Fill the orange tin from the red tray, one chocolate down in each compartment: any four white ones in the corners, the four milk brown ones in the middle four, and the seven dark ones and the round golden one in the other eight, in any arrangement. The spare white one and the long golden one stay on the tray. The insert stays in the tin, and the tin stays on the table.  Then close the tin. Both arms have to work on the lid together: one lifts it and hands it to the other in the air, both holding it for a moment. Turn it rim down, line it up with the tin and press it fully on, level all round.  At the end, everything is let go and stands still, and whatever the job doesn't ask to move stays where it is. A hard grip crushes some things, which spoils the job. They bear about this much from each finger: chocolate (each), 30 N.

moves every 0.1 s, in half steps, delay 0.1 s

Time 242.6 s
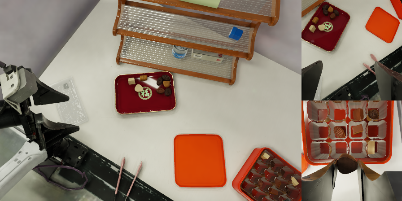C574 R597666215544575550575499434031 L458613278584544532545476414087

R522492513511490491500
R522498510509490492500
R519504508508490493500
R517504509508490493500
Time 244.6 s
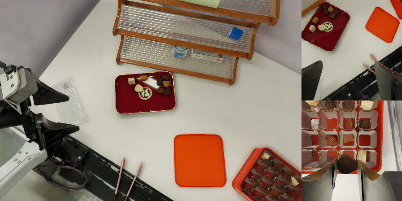C574 R603667215546570555577499436031 L458613278584544532545476414087

hold
R500508500
R500512504
R499514505499500503500
R501514506
R501516506
R501518506
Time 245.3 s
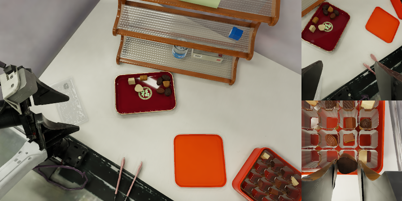C574 R603668215546570555577499437031 L458613278584544532545476414087

R499520505
R500520504
R502518503
R502520503
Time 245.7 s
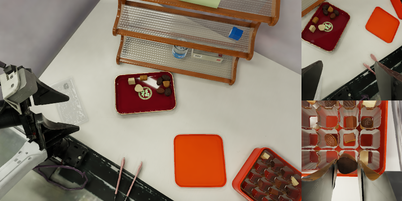C574 R602671215545570555578499437031 L458613278584544532545476414087

R502518503
R502516503
R502518503
R502520503
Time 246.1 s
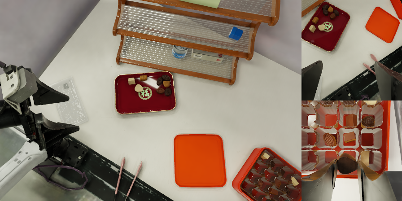C574 R602673215545570555578499437031 L458613278584544532545476414087

R502518503
R502520503
R503518505
R502516503
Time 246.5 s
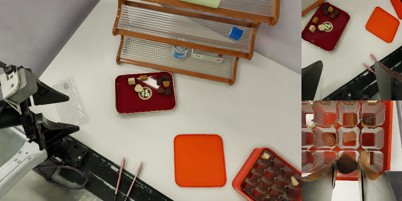C574 R603676215545570555578499437031 L458613278584544532545476414087

R502510503
R502504503
R502502503
R502504503
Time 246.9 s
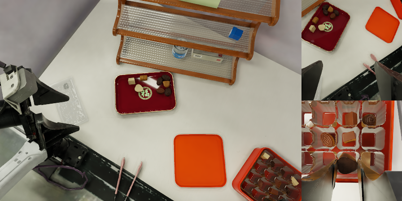C574 R603677215546570555578499437031 L458613278584544532545476414087

R499504503
R499504503
R500502500500500500514
R502500499500500500505
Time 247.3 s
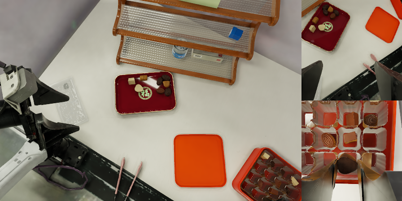C574 R603677216545570555578500437031 L458613278584544532545476414087

hold
R501502497500500500494
hold
hold
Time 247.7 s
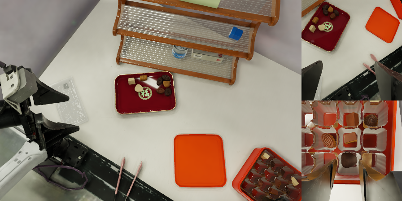C574 R603678216545570555578500437035 L458613278584544532545476414087

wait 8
R500488500
R501478502
R499466503
R499454503
R503432505
R502418508
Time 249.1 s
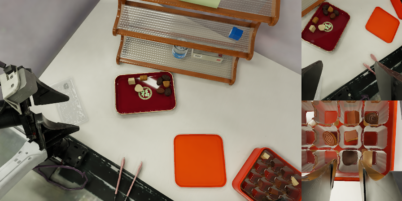C574 R602676215544571555578500437035 L458613278584544532545476414087

R487422517500498500500
R469434526499496503500
R452450536498494504500
R447458536497496507500
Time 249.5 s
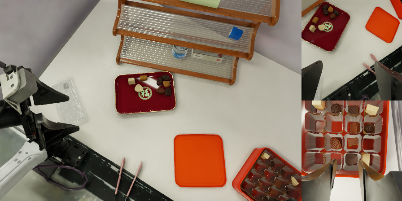C574 R601666218544569557580498440035 L458613278584544532545476414087

R451464534496498505500
R455464534496500505500
R456470536495500503500
R456474536497500502500
